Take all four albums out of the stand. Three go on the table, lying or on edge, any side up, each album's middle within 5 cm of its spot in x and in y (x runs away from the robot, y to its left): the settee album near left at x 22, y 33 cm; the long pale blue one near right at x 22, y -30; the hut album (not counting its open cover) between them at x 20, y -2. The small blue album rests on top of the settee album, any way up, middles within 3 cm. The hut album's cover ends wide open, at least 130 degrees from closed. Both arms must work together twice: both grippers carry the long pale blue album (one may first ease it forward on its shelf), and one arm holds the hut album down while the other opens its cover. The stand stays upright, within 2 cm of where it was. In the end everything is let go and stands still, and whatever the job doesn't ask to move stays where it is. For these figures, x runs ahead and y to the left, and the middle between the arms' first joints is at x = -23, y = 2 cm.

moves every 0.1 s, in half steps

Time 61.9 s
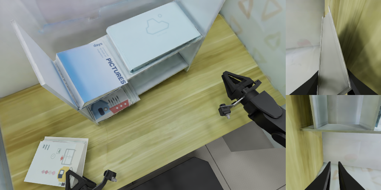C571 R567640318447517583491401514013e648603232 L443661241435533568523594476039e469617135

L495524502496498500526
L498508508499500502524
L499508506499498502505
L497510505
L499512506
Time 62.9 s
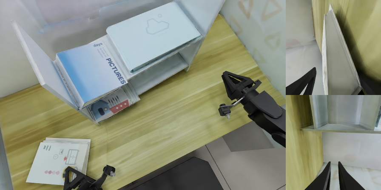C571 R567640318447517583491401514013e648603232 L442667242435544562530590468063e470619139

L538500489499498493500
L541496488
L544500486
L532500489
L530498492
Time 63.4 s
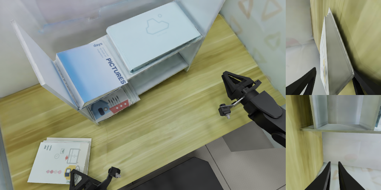C571 R567640318447517583491401514013e648603232 L447667240434545560532589468063e472620137

L529496494
L533498491
L533498491
L533498491
L531496495
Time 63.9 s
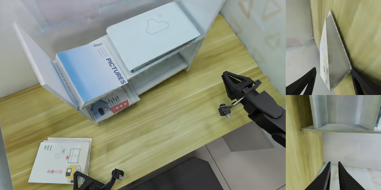C571 R567640318447517583491401514013e648603232 L450667238434545560532589468063e474620136

L527498495e501498494
L521496499
L515500496
L509502495
L507502494
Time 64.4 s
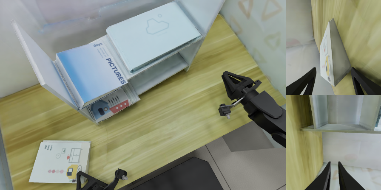C571 R567640318447517583491401514013e648603232 L452666239434545561532590469063e474620136

L507502494
L507502494
L505502494
L503502495
hold
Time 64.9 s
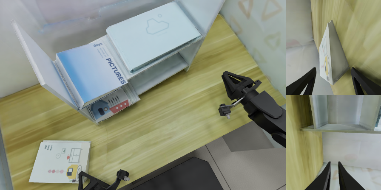C571 R567640318447517583491401514013e648603232 L453666238435545561533589469063e475620135

hold
L496500498
hold
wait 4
L505468504502502501500
L512436508504504502500
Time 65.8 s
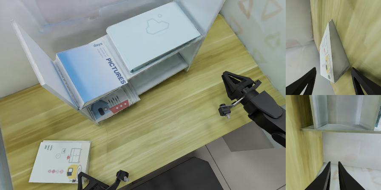C571 R567640318447517583491401514013e648603232 L453665238435546561533589468063e474619135

L526406534513510506493
L539400558518512509493
L547404573520516514500
L548404587524516514500
L549406589524516511500
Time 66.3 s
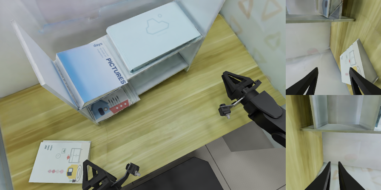C571 R567640318447517583491401514013e648603232 L461646248439534572521594474056e471619138

L554412587522516510500
L558410589524516511500
L558410589524516511500
L558410587522518510500
L557408585523518508500
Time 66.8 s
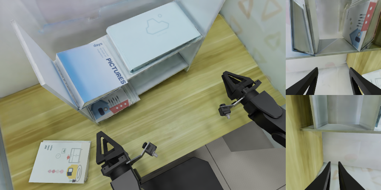C571 R567640318447517583491401514013e648603232 L473627266448516584508599486056e470622153

L549408587522516510500
L545412592522516510500
L528440573517510506500
L508476548507502503500
L499502530
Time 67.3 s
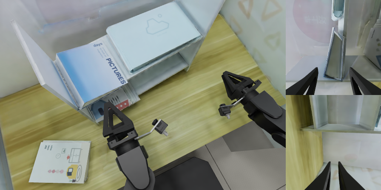C571 R567640318447517583491401514013e648603232 L479610282456500590500600500056e468623169

L501502527
L502492528502500501500
L502488529
L500492529
L501496527503500499500
